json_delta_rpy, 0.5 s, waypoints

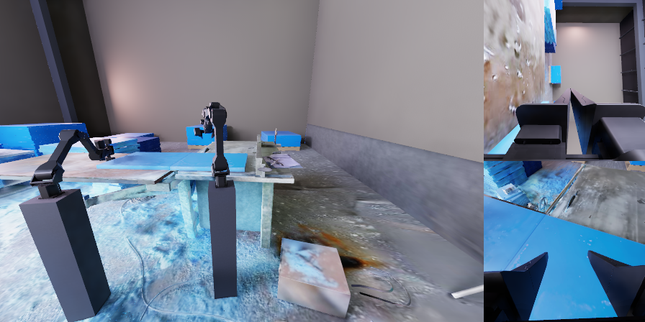R 439 -313 199, 70 15 -70, 20 -98 0, 65. L 654 472 94, 99 15 3, -2 -1 100, 0. Camera -842 -387 378, 95 -14 -28, -15 -99 0

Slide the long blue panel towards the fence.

{"right": {"position": {"x": 0.0, "y": 0.2, "z": -0.2}, "grip": 0.75}, "left": {"position": {"x": 1.9, "y": -21.3, "z": 1.0}, "rotation": {"roll": -0.3, "pitch": 0.2, "yaw": -2.2}}}
